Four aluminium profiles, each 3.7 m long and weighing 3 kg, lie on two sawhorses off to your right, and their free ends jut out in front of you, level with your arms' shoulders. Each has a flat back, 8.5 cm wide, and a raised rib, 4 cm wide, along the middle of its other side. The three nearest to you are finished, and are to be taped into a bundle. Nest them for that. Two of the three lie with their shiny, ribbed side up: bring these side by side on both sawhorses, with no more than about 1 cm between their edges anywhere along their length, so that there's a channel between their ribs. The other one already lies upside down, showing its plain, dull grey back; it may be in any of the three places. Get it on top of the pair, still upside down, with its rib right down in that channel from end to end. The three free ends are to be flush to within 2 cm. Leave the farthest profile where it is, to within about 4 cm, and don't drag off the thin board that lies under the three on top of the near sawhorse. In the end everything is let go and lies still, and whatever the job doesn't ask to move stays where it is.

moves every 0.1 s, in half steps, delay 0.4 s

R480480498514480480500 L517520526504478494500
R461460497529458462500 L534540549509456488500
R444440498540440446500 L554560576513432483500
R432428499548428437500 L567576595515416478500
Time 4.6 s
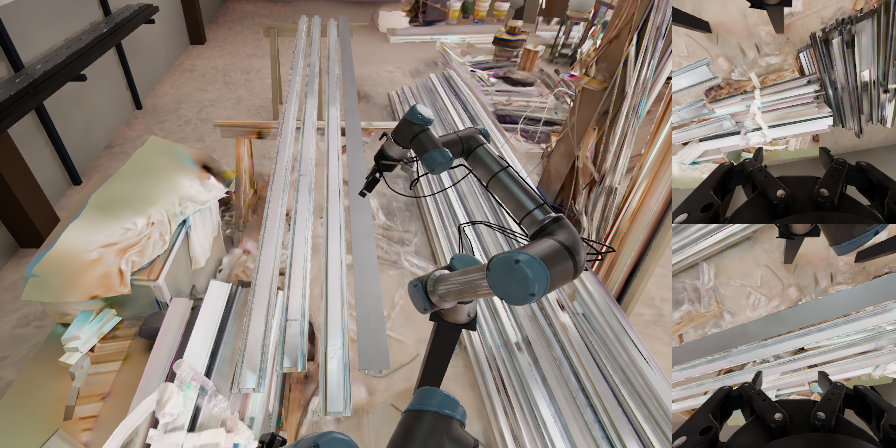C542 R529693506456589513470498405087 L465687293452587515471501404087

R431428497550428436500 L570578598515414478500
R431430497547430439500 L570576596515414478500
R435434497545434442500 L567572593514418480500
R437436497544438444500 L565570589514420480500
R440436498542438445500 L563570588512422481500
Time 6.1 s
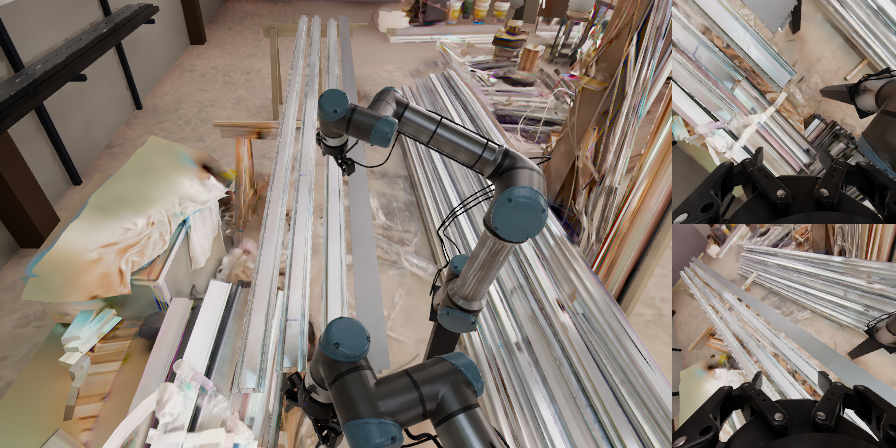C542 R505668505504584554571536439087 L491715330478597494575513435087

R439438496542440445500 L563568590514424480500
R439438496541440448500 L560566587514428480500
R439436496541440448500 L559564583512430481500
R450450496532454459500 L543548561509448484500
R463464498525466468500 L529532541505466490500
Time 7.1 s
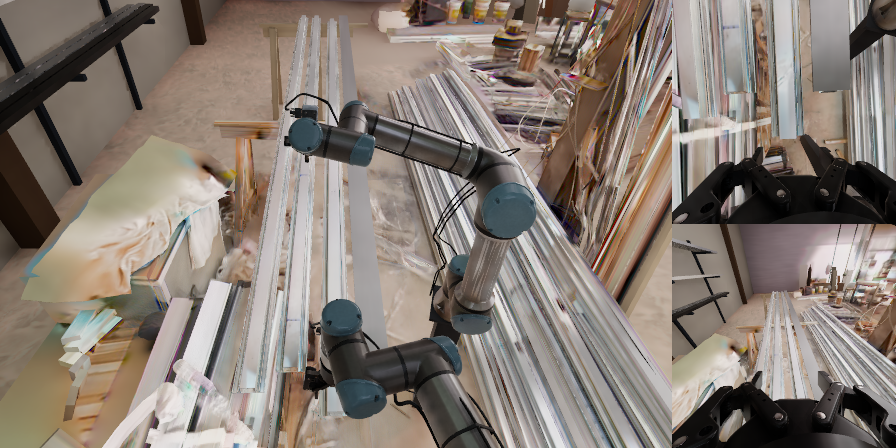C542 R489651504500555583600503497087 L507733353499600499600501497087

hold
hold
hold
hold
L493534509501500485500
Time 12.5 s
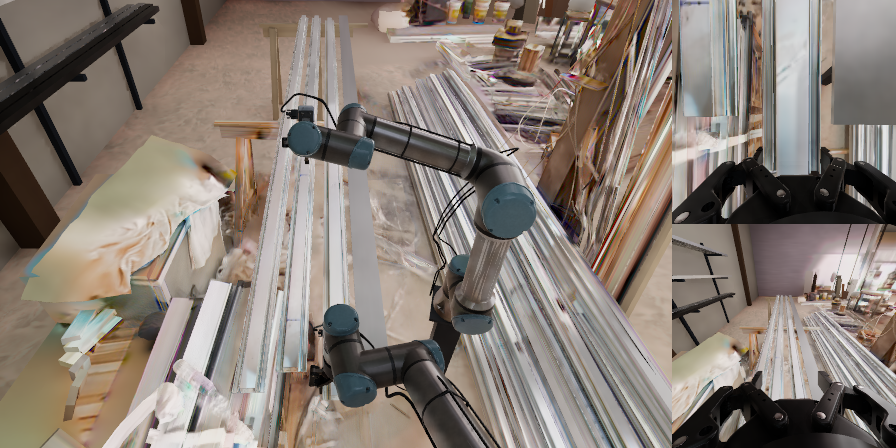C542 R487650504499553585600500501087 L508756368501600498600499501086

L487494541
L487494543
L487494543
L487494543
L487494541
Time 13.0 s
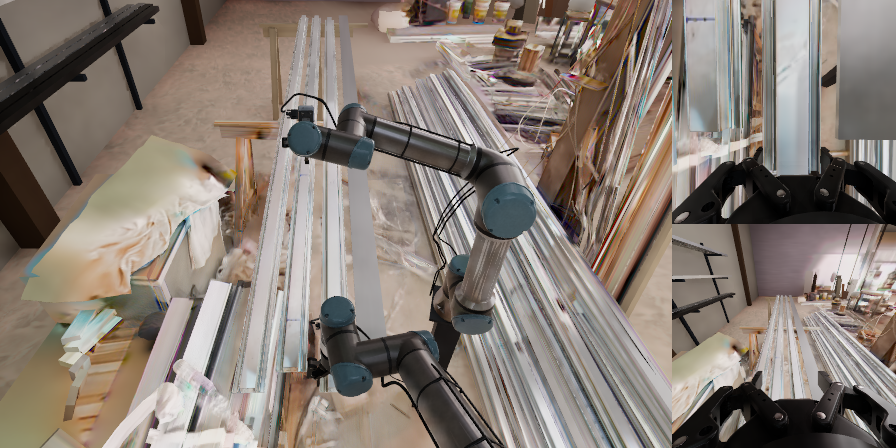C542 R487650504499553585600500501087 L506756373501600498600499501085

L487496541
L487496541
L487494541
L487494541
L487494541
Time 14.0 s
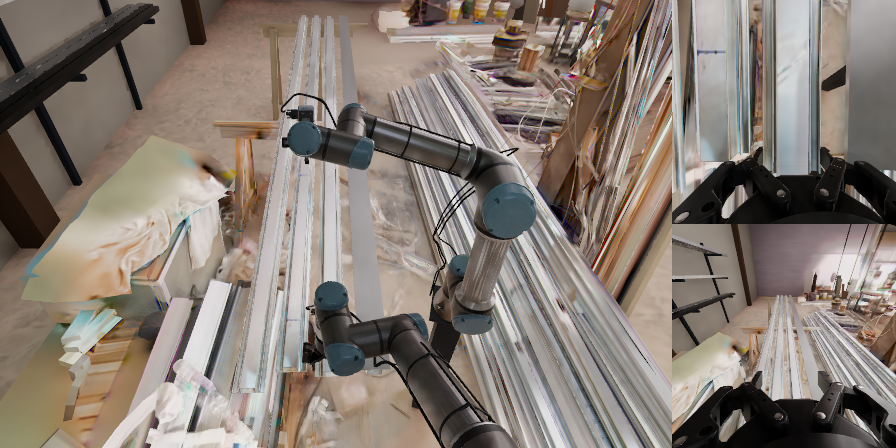C542 R487650504499553585600500501087 L503756383501600499600499501085

L504522511
L517518507503498501490
L531514504
L533506503
L531500504
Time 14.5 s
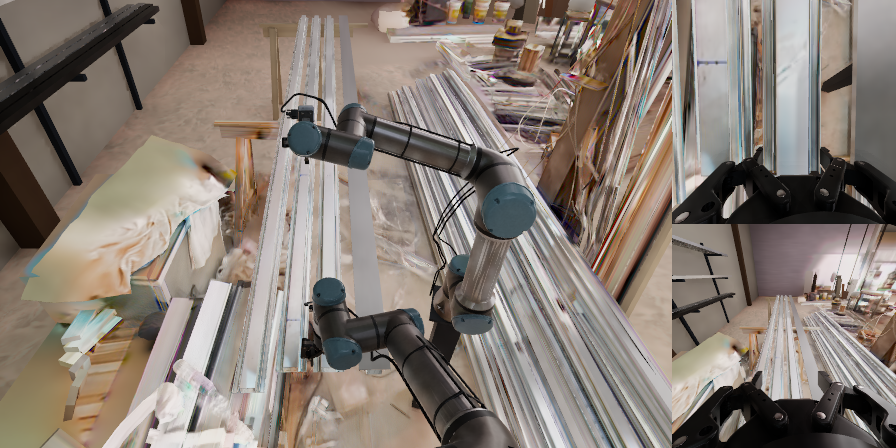C542 R487650504499553585600500501087 L502758387500600499600500500085

L520496503502498499514
L514496504
L507472502
L505448502
L503448503
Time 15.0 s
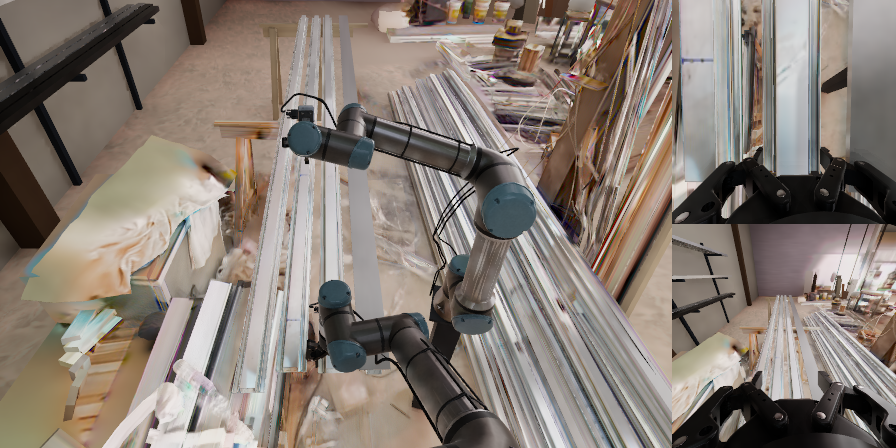C542 R487650504499553585600500501087 L505760388500600499600500501085

L503458501
L500474500
L500486500
L500492500
L500496500
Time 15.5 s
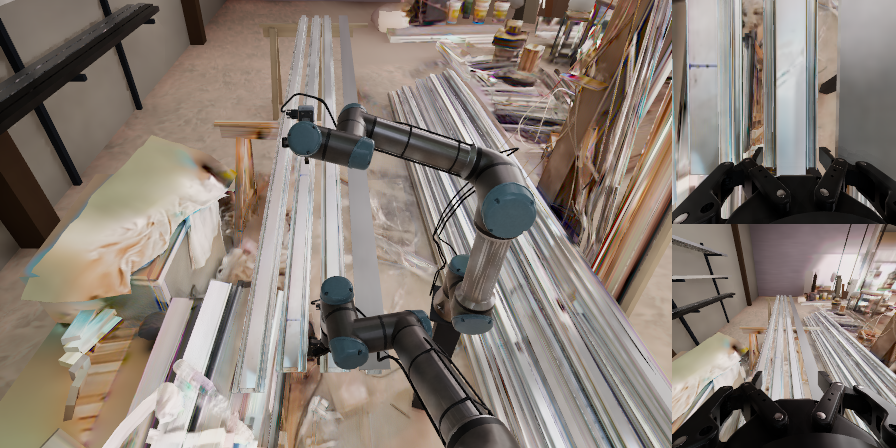C542 R487650504499553585600500501087 L506755388501600500600499502088

hold
hold
hold
hold
hold
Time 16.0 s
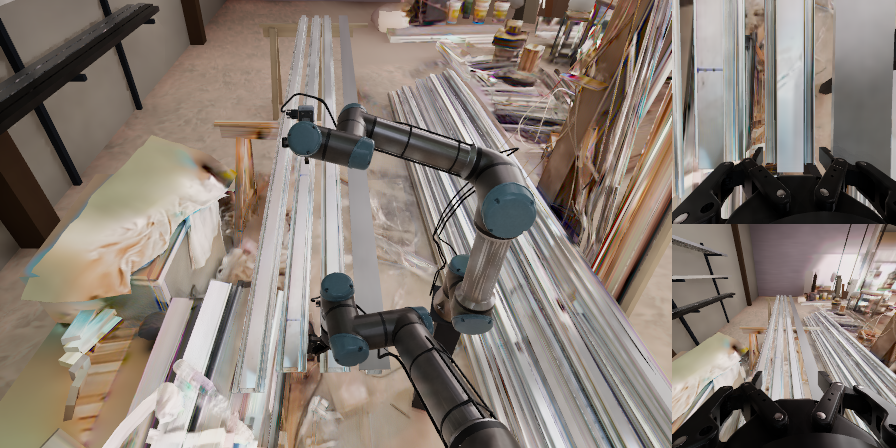C542 R487650504499553585600500501087 L507753388501600500600499502088

L500500500500500500460
L500500500500500500460
L500500500500500500460
hold
L500500500500500500460
L500500500500500500462
L498486501500500500476
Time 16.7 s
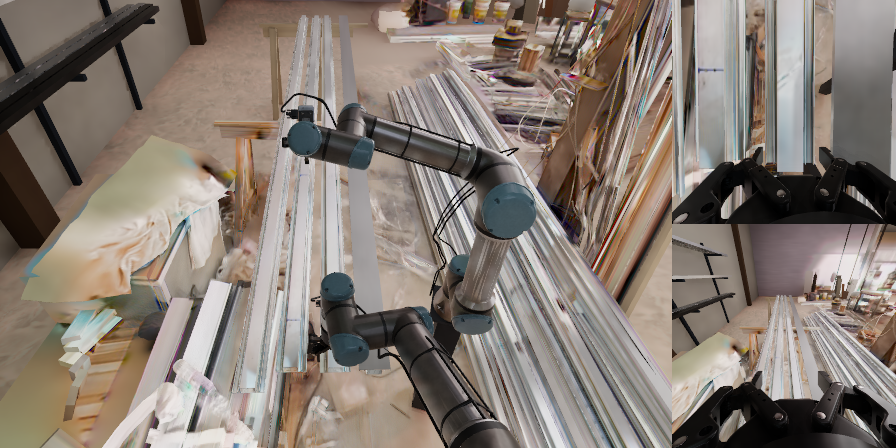C542 R487650504499553585600500501087 L507753388501600500600499502082

L494472500498500501477
L478474499498502501484
L462480501500502500484
L453488499500502500483
L449496501
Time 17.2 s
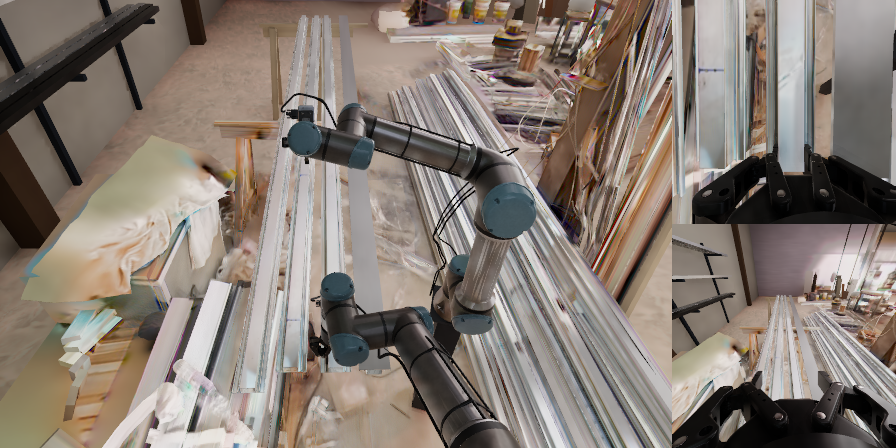C542 R487650504499553585600500501087 L506752388501600500600499502042

L449498501
L451498500
L454498501
L454498501
L464498500500502500490
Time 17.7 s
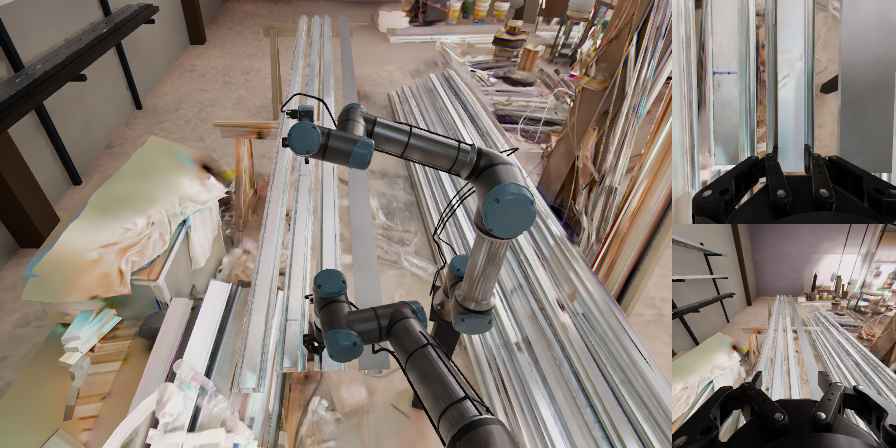C542 R487650504499553585600500501087 L501750388501600499600499501042

L473498501
L482498502
L487498500
L496498501
L504498501
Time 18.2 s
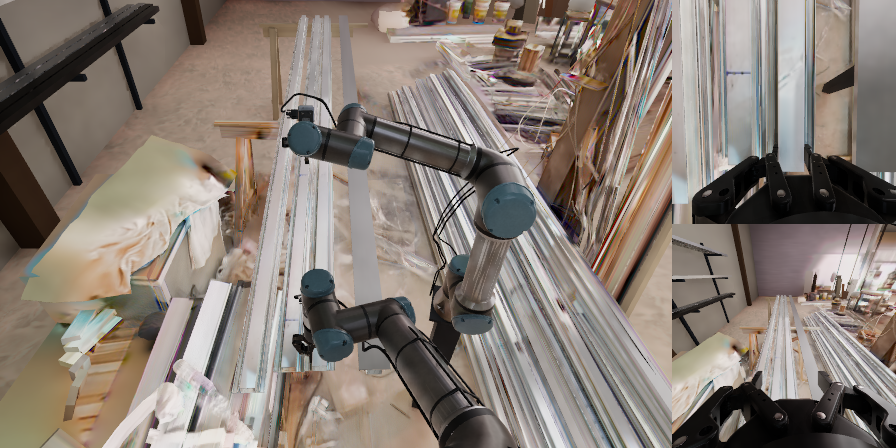C542 R487650504499553585600500501087 L495750388501600499600499501042

L504510501
L504524501
L498522501
L492516501
L492510501
L492504501
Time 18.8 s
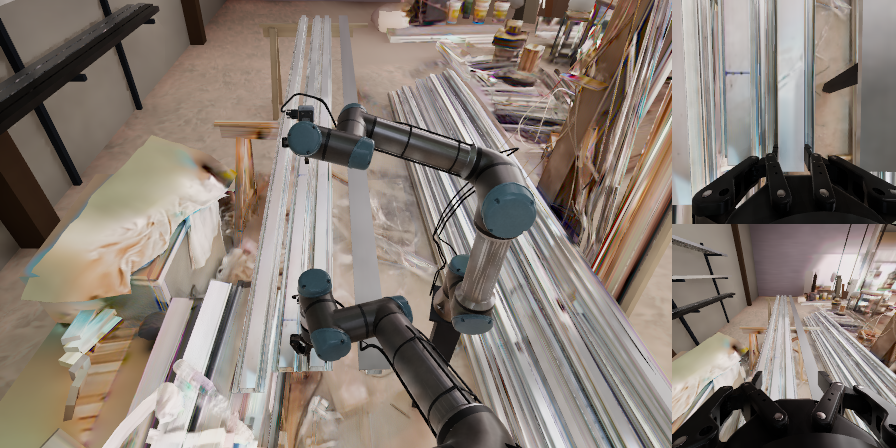C542 R487650504499553585600500501087 L494751388501600499600499500042

L494502502
L496502501
L496502501
hold
hold
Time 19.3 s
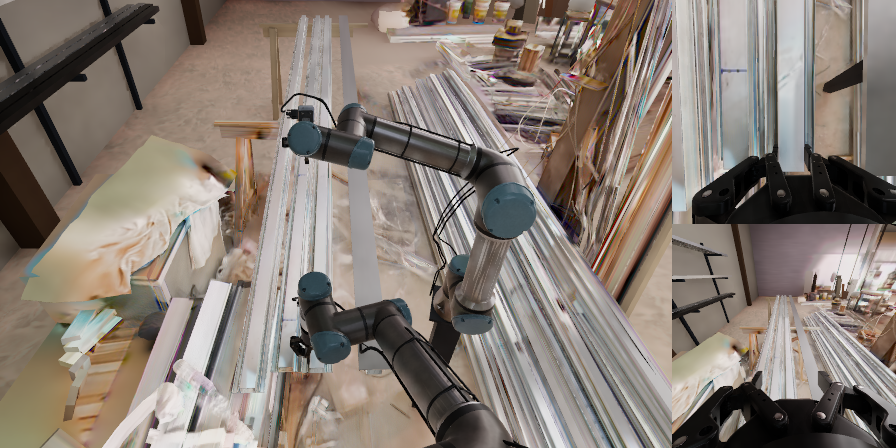C542 R487650504499553585600500501087 L494753388501600499600499500042

L498502501501500502540
L498502501501500502540
L498460501501500502540
L500418500500500500540
L520378497500500500540
L540352494500500500526
L590382490500500500511
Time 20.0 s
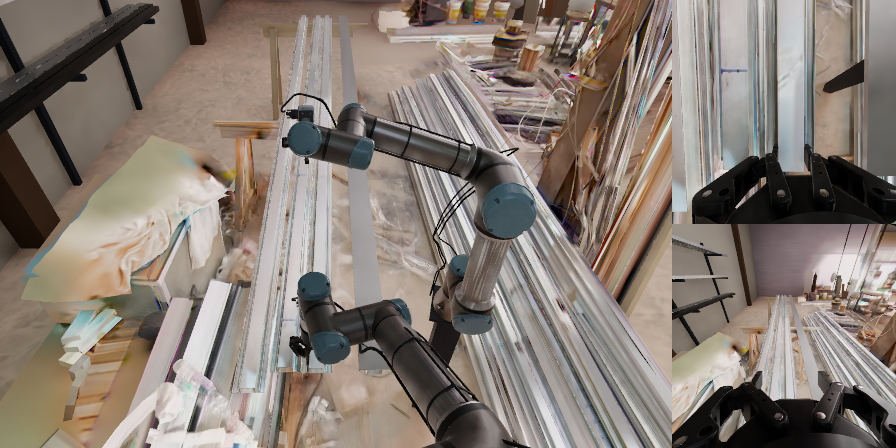C542 R487650504499553585600500501087 L493753388500600499600500500044

L632420483500500500506
L672460478
L701490474
L696502472
L684506474
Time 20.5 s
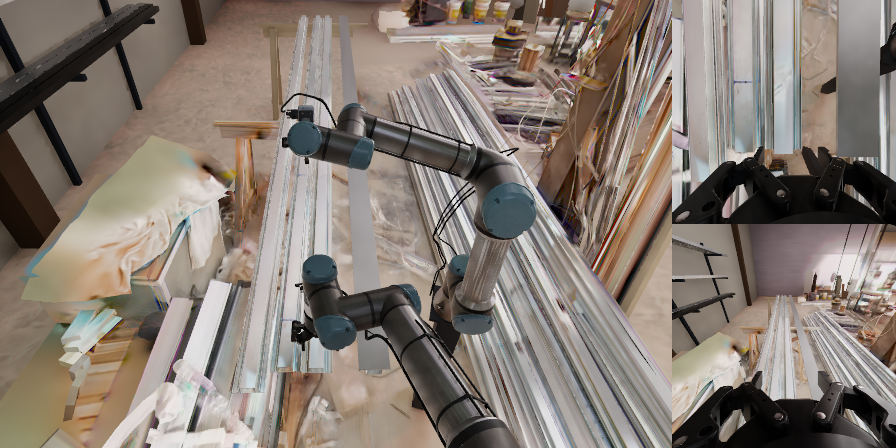C542 R487650504499553585600500501087 L500735387500600499600500500087

L626506479
L576504486
L537504491
L515502495
L506502498
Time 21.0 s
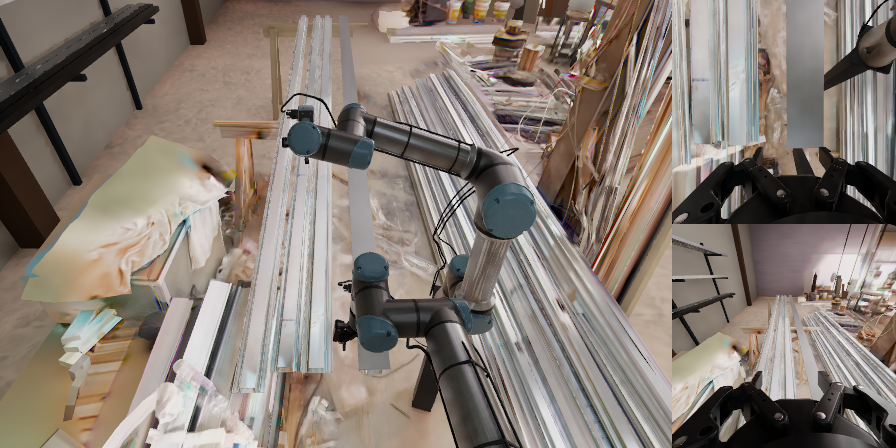C542 R487650504499553585600500501087 L526734385500600500600500500087

hold
hold
hold
L499528504500498481500
L497552510499498462500
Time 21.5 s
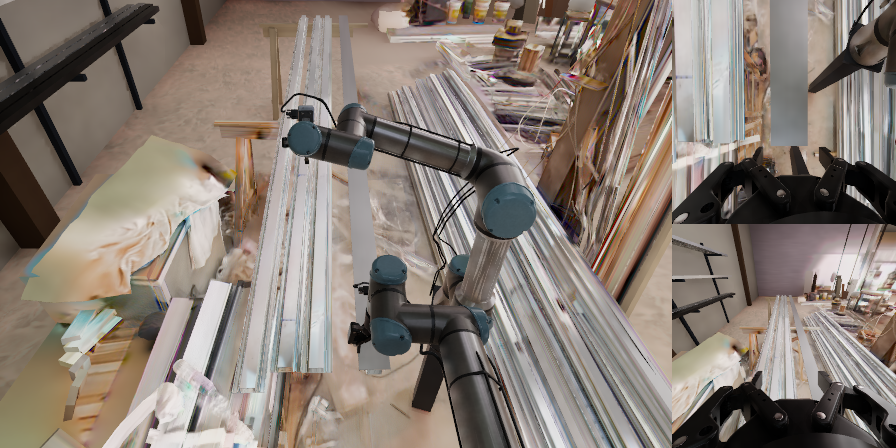C542 R487650504499553585600500501087 L533734383500600500600500500087

L495576515501498449500
L493588517501498442500
L494584513501500460500
L494576508501500478500
L496558506501500491500
L497544503
L503528501
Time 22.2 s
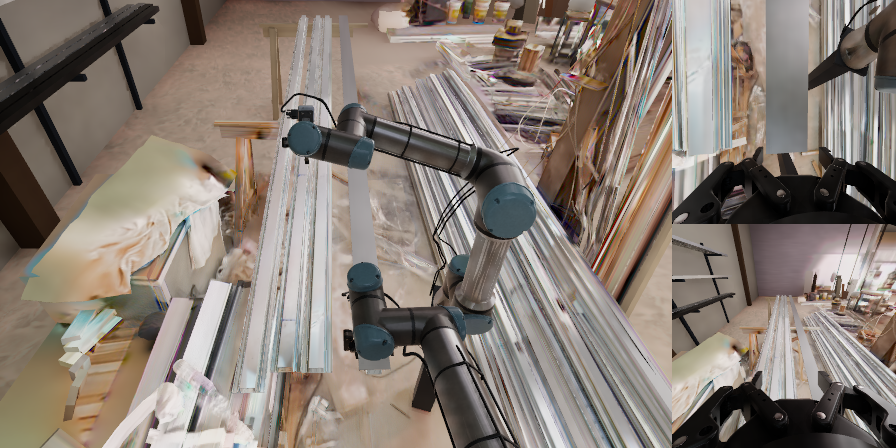C542 R487650504499553585600500501087 L532742385518598499598482501087

L509518501
L513512500501500502500
L515508501499500504500
L513506500501500510500
L509506501502500516500
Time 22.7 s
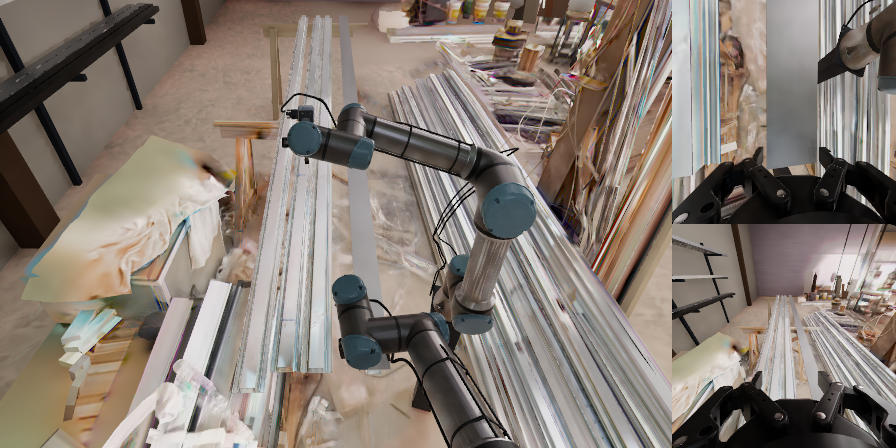C542 R487650504499553585600500501087 L532750385525597499597475501087

L506508500501500521500
L504510501500500525500
L504512501499500528500
L503514501500500530500
L503514501500500532500
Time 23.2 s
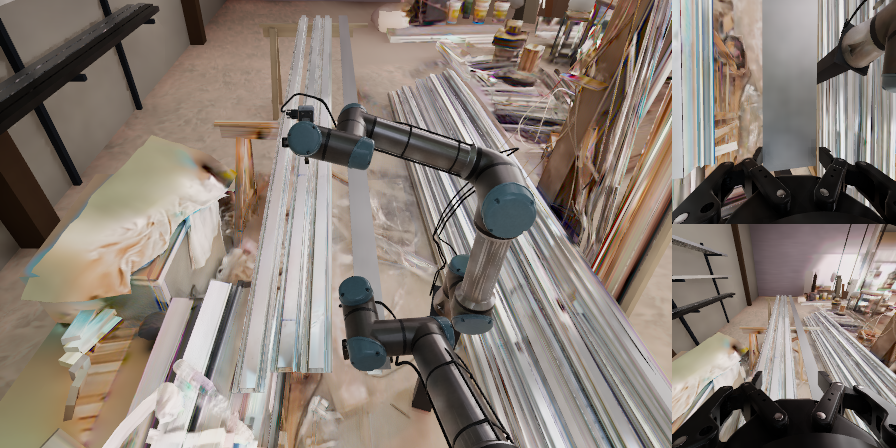C542 R487650504499553585600500501087 L534752385521598499598479501087

L503514501500500532500
L501510502501500521500
L501504502502500512500
L501502502501500504483
L501500502501500502483
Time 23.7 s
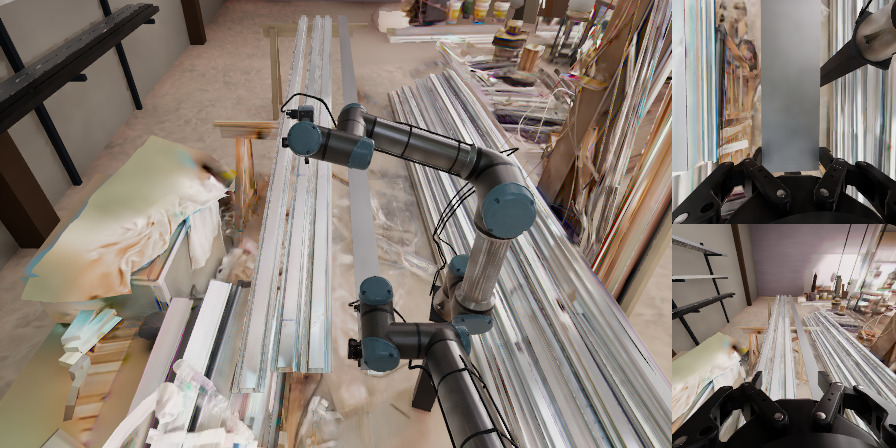C542 R487650504499553585600500501087 L535754385507600499600493501087

L501500502500500500483
hold
L500500500500500500484
L500500500500500500484
L494484502500500500484
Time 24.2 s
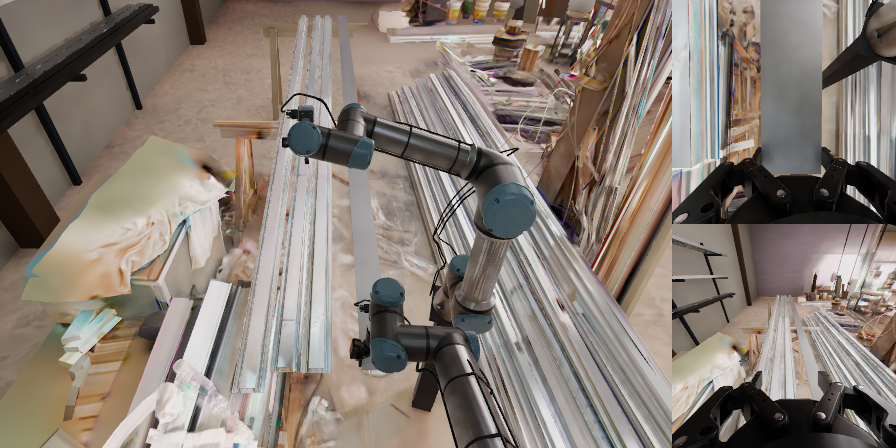C542 R487650504499553585600500501087 L535755385500600499600500501086

L491466503
L465468510
L438472517500502500490
L419482524
L408490528502504499490
L424500525
L441506520
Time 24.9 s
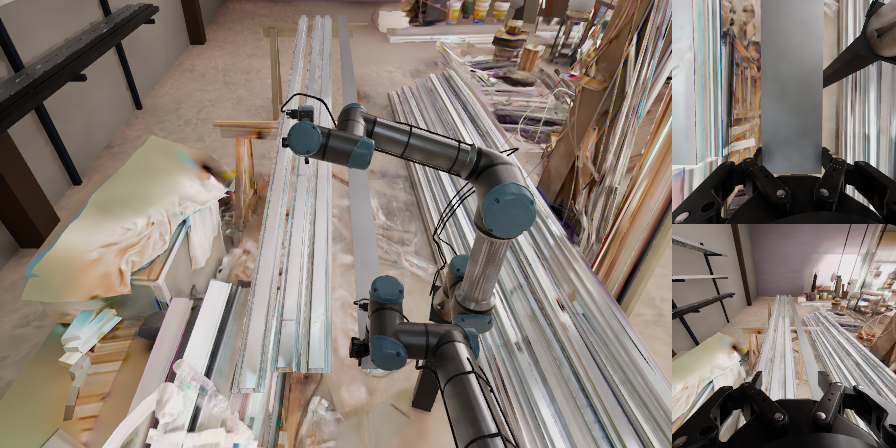C542 R487650504499553585600500501087 L533753385500600498600500501086

L469516513
L489524510
L498532507504500501490
L503540503
L512550504506500500490
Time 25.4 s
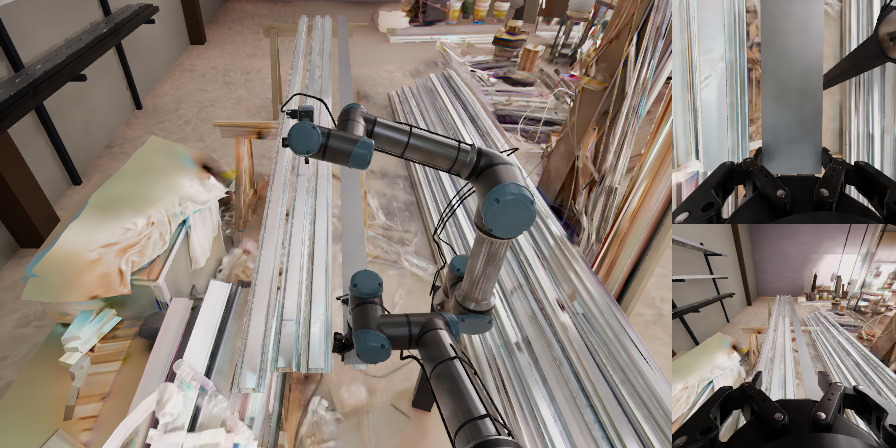C542 R487650504499553585600500501087 L522752388501600498600499500086

L518558504506500500490
L546554503506496500490
L572544505506494500490
L602534507504492501490
L625526507504490501490
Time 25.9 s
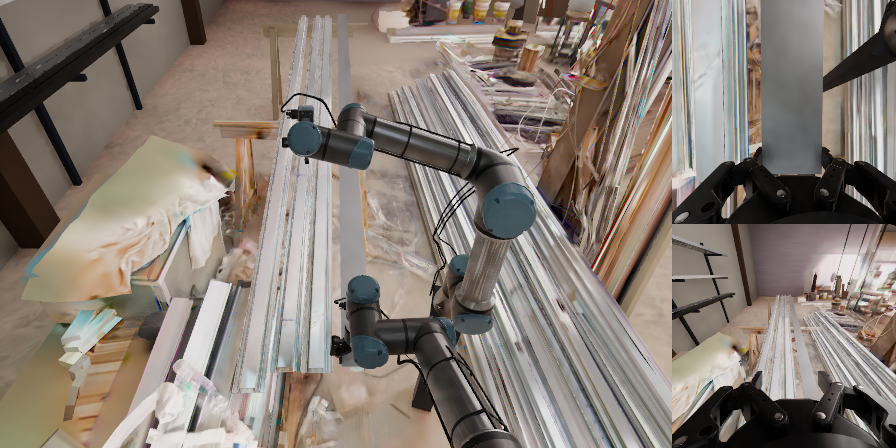C542 R487650504499553585600500501087 L522758389501600500600499500086

L634514508503490501490
L637506509503490501490
L622500508502490499490
L605496510502492499490
L570496507
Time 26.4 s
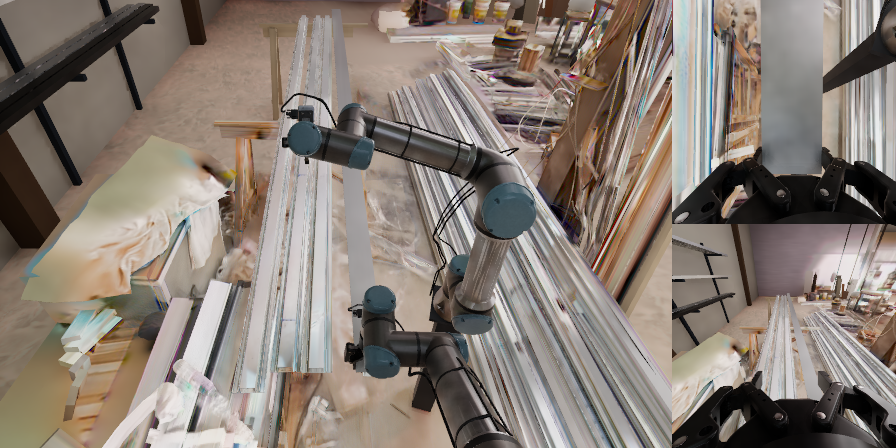C542 R487650504499553585600500501087 L533764389501600501600499503086

L540496505
L518498504
L508498504
hold
hold
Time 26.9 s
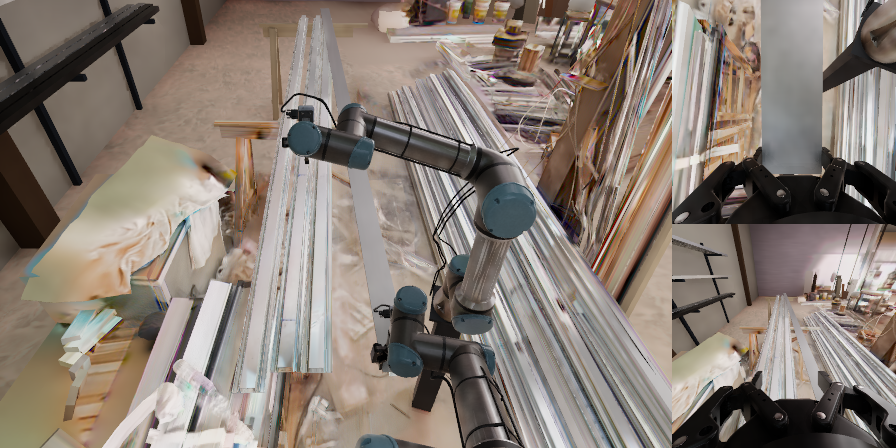C542 R487650504499553585600500501087 L550765390501600502600499507086

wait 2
L505488502
L511478502500500500490
L510460503498500501490
L505444502496500499490
L503438501
L501436502
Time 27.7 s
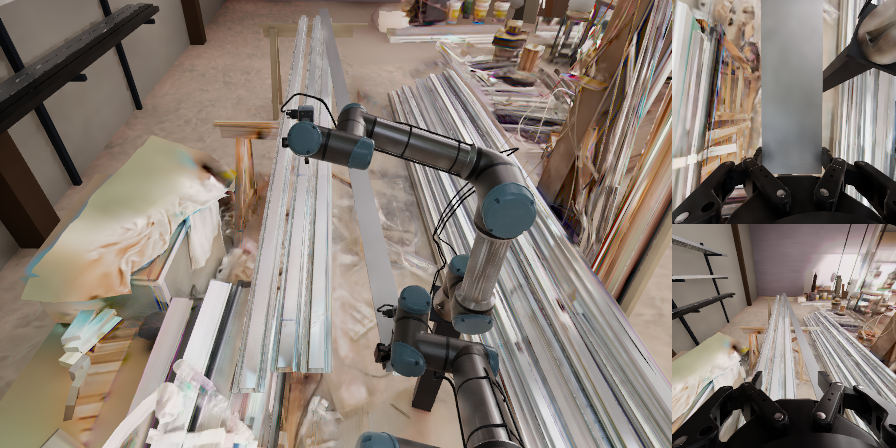C542 R487650504499553585600500501087 L552764390501600502600499508086

L501438502497500497490
L501440504
L501442504496500495490
L499442504498500494490
L499442504498500494490
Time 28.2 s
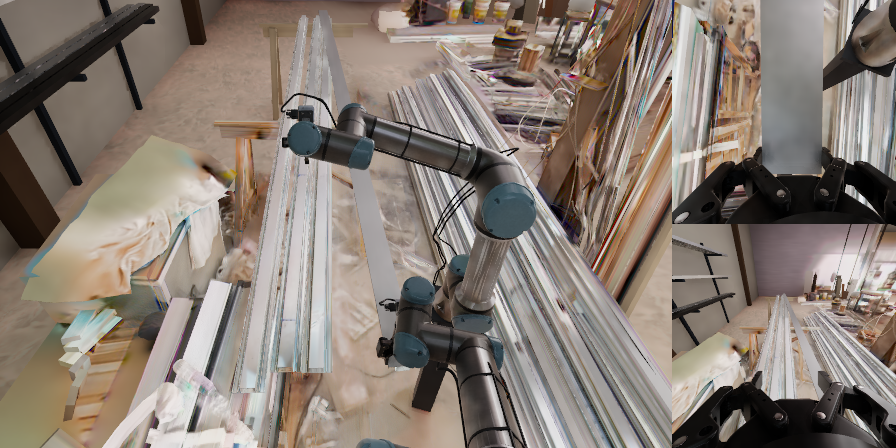C542 R487650504499553585600500501087 L553757390501600500600499508086

L500444506500500494490
L500454506
L500466506
L472478504
L445484500
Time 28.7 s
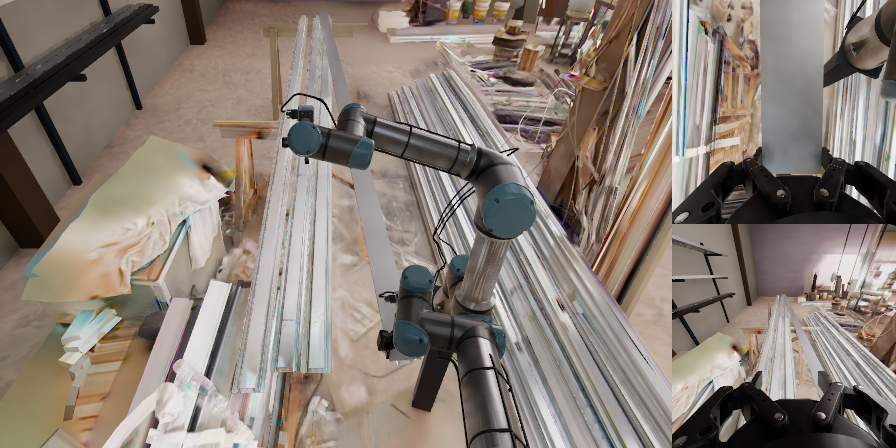C542 R487650504499553585600500501087 L553749390503600497600497508086

L399490497502502499490
L362492493502504499490
L339494493
L328494492502506499490
L328494492
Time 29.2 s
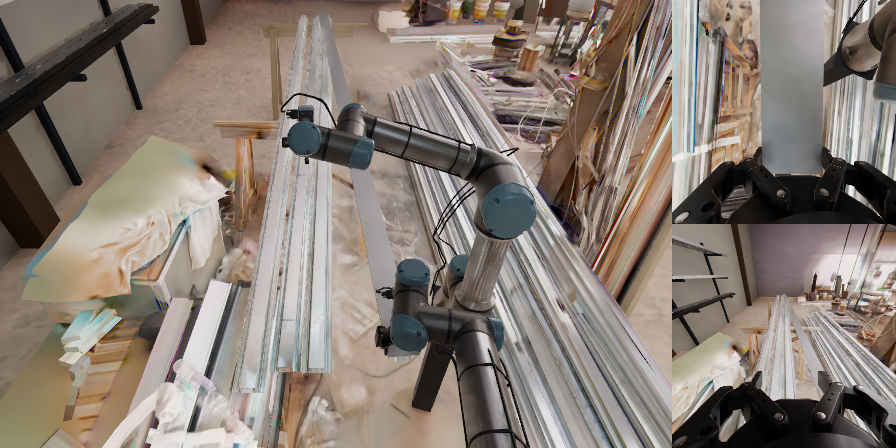C542 R487650504499553585600500501087 L550745390504600497600496508086

L330494494
L333496495502506499490
L335496494
L337496496
L337496496503506501490
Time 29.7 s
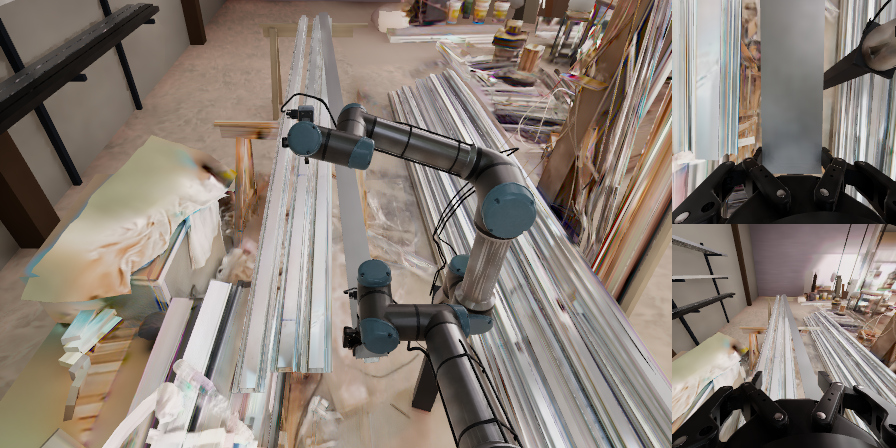C542 R487650504499553585600500501087 L528745388505600497600495505086

L348496496
L357496497
L381496499501504502490
L404496500
L428496500
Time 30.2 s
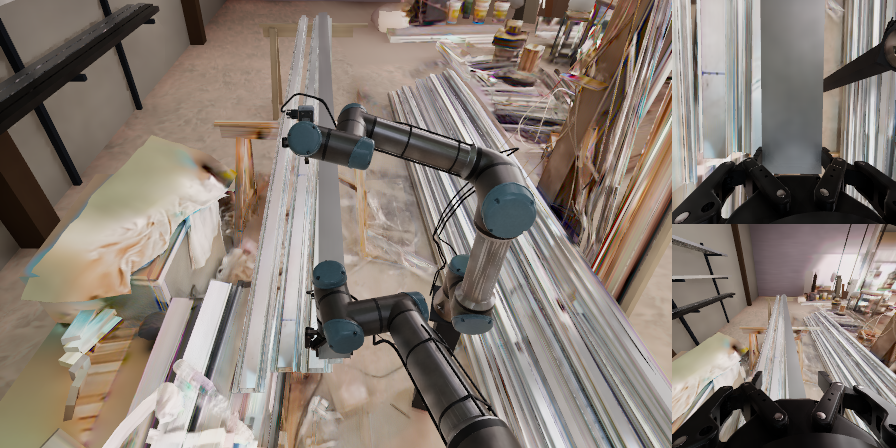C542 R487650504499553585600500501087 L501745388505600497600495502086

L445496500
L462496501
L473496501
L483496500
L489496500
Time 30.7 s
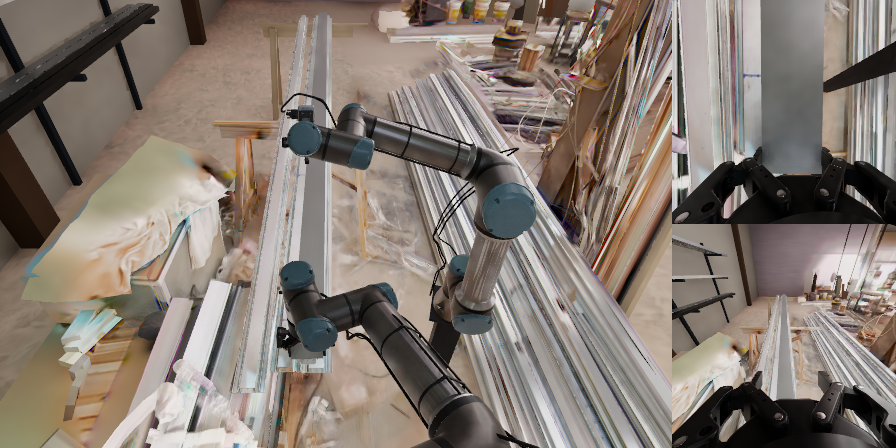C542 R487650504499553585600500501087 L486745387505600497600495501086

L492496501
L494496500
L494496500
L496496499
L496496501
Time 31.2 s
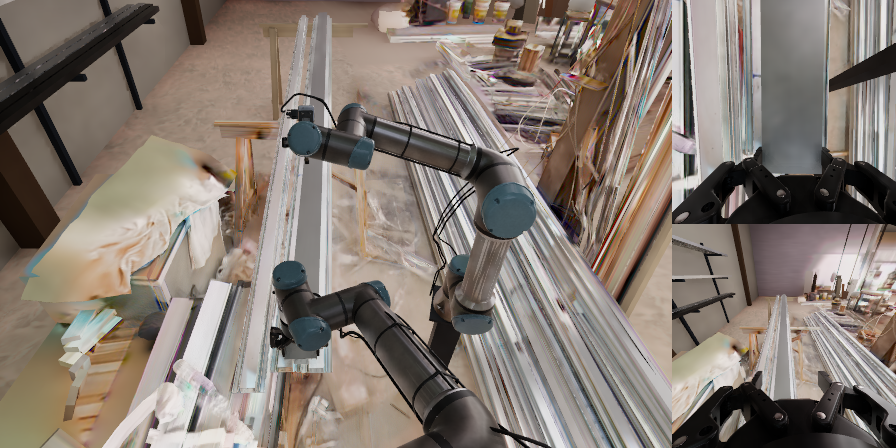C542 R487650504499553585600500501087 L484745387505600497600495500086

L496496501
L523496500
L551496501
L601496503501498504490
L639496504502496506490
L661496505501496508490
L670496506501496510490
L646496506503496508490
L623498508501496504490
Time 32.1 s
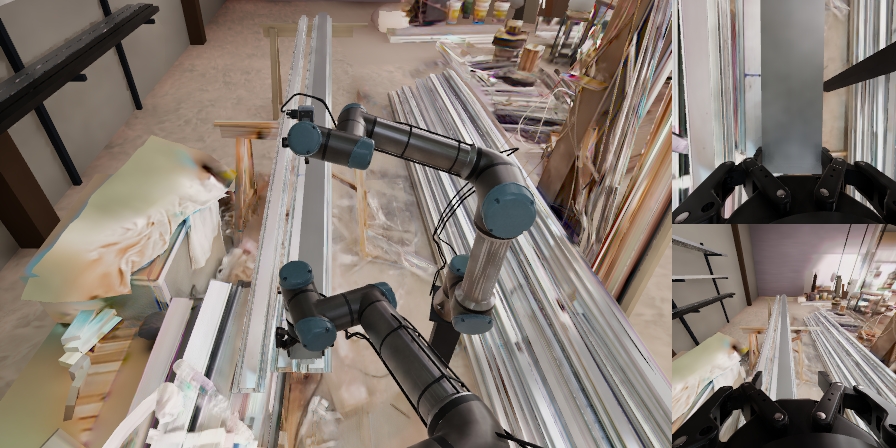C542 R487650504499553585600500501087 L489745387505600497600495501086

L585504506
L554508504
L527518503503500501490
L508524504
L501530504504500501490
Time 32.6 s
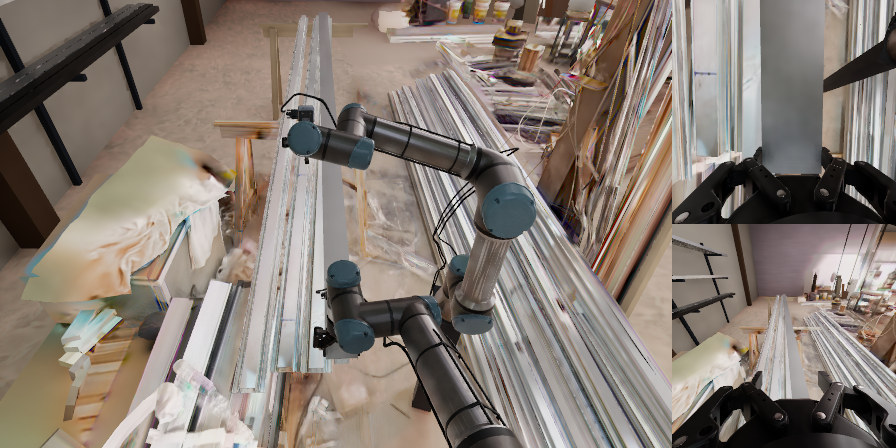C542 R487650504499553585600500501087 L513745388501600496600499504086

L497532503
L499528503
L501522502
L501514504
L501508504
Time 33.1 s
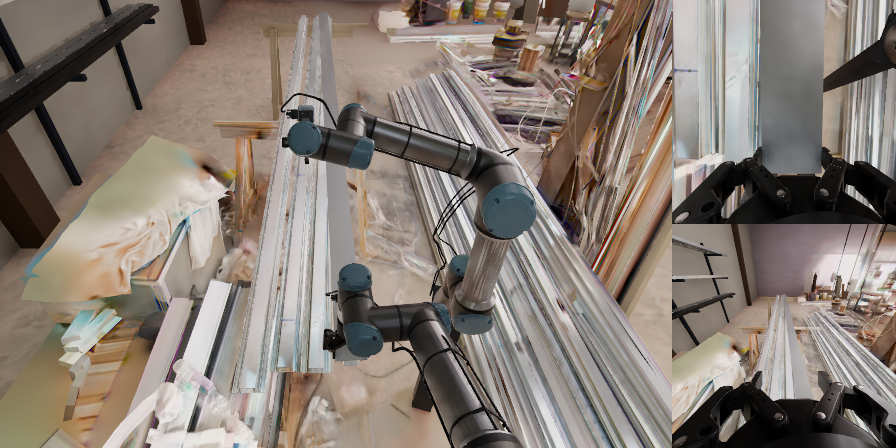C542 R487650504499553585600500501087 L517748388501600497600499504086

L501504502
L501502502
hold
hold
L508492504
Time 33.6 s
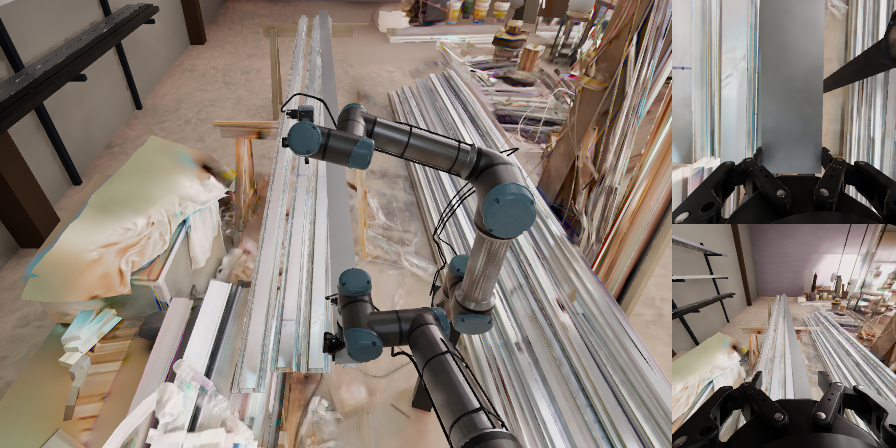C542 R487650504499553585600500501087 L516751388501600498600499504086

L514482504
L511464502
L508448504499500503490
L503452503
L501464502
L475474500
L451482500
L411488499503502501490
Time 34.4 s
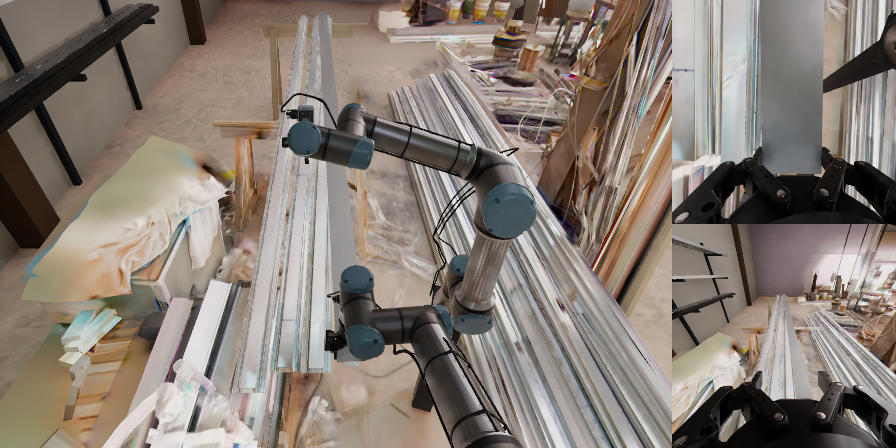C542 R487650504499553585600500501087 L518748388501600497600499504086

L379494498503504501490
L359496496
L349496498502504499490
L361496498
L375496499500504500490
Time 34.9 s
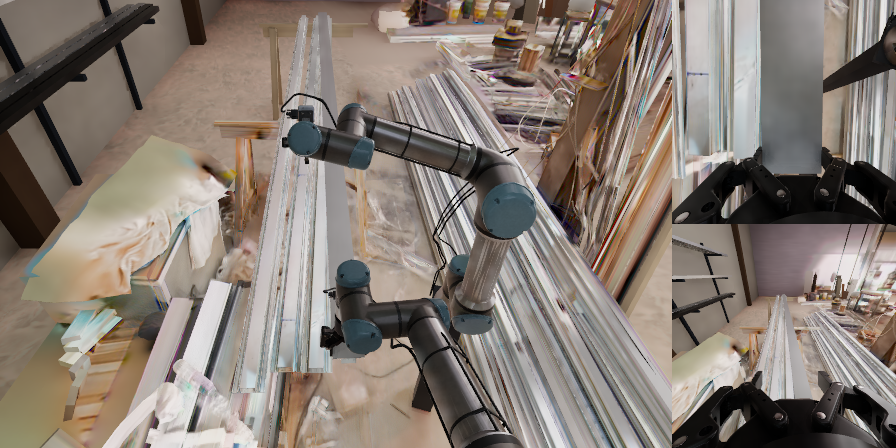C542 R487650504499553585600500501087 L513745388500600497600500504086

L402496498
L423496499
L441496500
L451496500
L466496501
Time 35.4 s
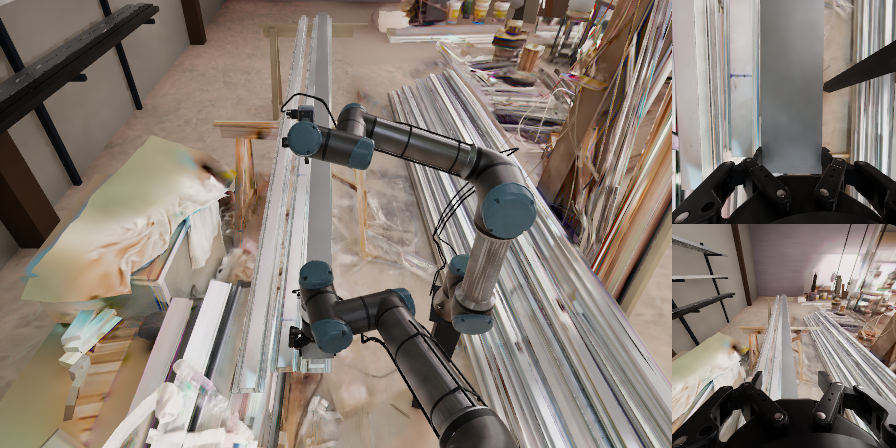C542 R487650504499553585600500501087 L493745387500600497600500501086

L477498502
L485496501
L490496501
L494496502
L496496501
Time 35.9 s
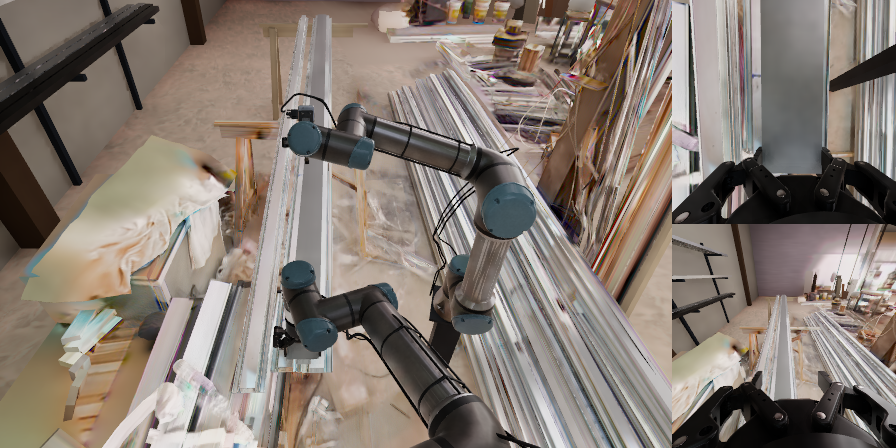C542 R487650504499553585600500501087 L484745387500600497600500501086

L496496501
L499496503
L499496503
hold
hold
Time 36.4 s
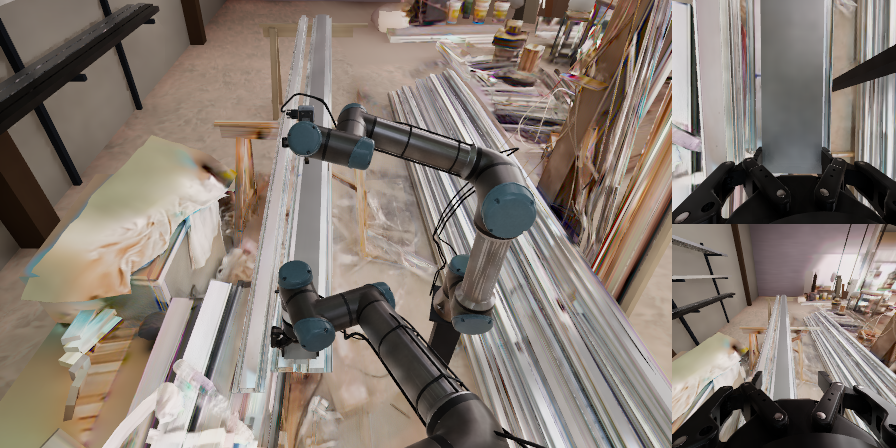C542 R487650504499553585600500501087 L483745387500600497600500501086

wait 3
L500514500
L500526500
L500538500502500499490
L500546500
L502538499
L502530499
L502520499
L502512499
L502508499
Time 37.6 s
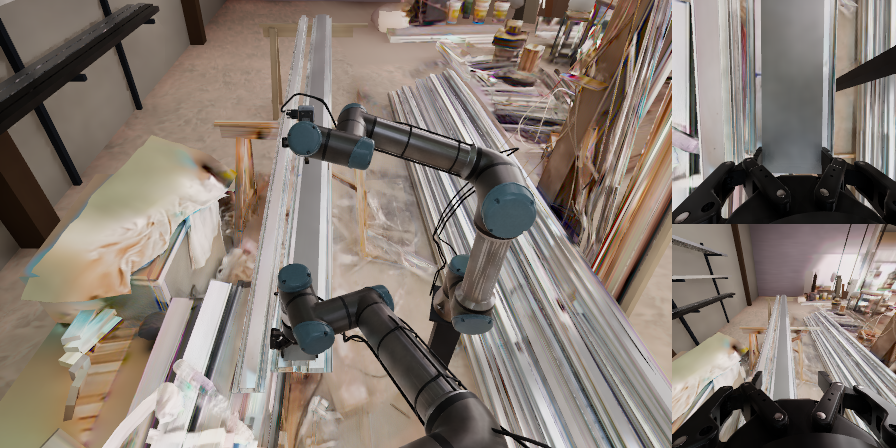C542 R487650504499553585600500501087 L482748387500600497600500501086

L502506499
L502504499
hold
hold
hold
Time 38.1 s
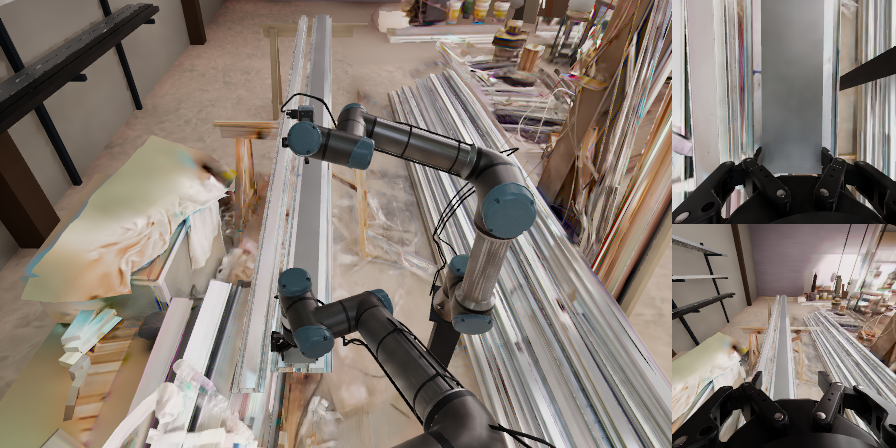C542 R487650504499553585600500501087 L483750387500600498600500501086

hold
L502500499500500500514
hold
L501464497
L499430496
L499392485
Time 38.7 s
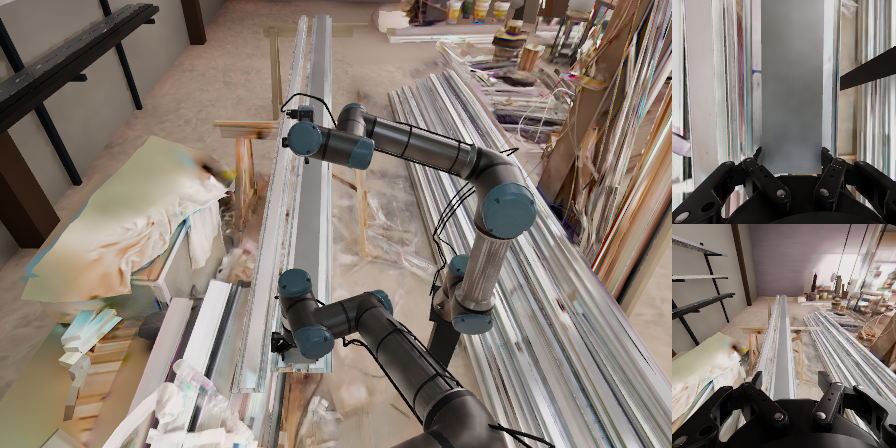C542 R487650504499553585600500501087 L483751387500600498600500501086

L498368477
L499362460
L499364448
L499402454
L498436465
